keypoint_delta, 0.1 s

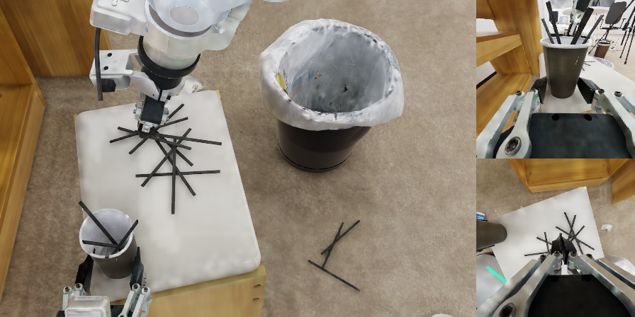R -128 652 433, -29 96 3, 10 -1 100, 3. L -154 682 268, 0 23 97, 100 0 0, 56. Camera 1138, 0 86 52, 100 0 0

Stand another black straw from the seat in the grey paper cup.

R504487493486495503485495494 L500500500495500500505500500
